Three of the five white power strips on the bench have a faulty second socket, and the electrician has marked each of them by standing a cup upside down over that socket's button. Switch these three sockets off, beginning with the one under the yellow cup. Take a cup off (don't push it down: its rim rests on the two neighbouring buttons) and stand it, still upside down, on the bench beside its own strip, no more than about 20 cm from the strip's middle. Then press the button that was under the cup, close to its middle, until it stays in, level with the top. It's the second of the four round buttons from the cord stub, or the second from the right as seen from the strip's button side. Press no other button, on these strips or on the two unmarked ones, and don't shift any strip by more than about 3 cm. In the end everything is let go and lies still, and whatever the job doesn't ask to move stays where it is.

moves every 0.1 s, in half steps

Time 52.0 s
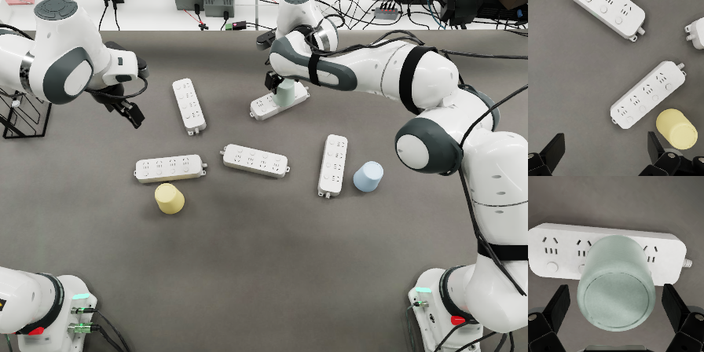C567 R522739429499600500583501556088e591644333 L411701374499600500583501444088e372588270

R498510508
R498510508
R498510508
R498508508
R498506506
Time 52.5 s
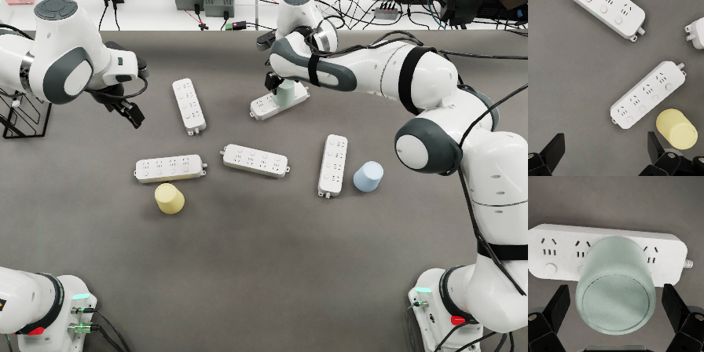C567 R522739429499600500583501556088e591644333 L411701374499600500583501444088e372588270

R498502506
R498500506
R498498506
R498498504
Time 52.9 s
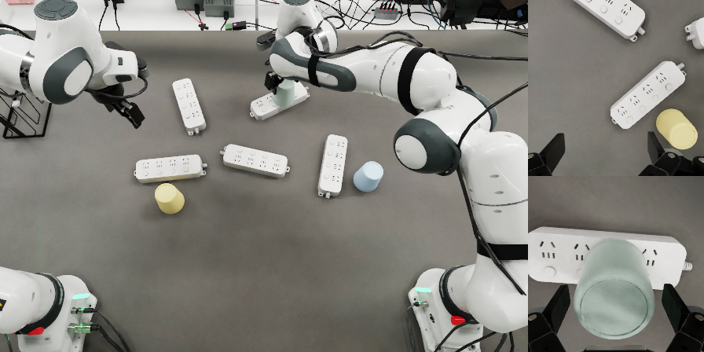C567 R522740430499600500583501555088e591645334 L411701374499600500583501444088e372588270

hold
hold
R500500496
R500500494
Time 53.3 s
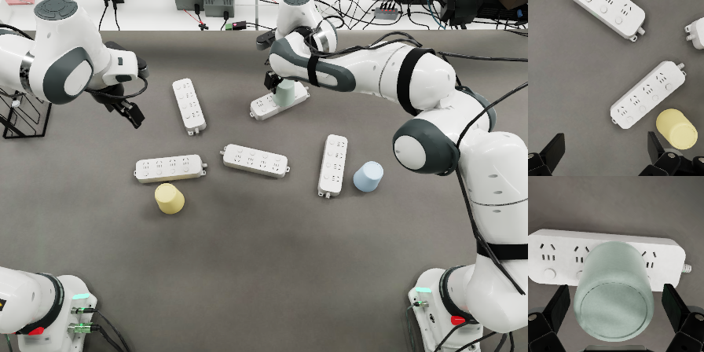C567 R522740431499600501583501555088e591646334 L411701374499600500583501444088e372588270

R502498496
R502498496
R504498496
R504498498
R504498498
hold
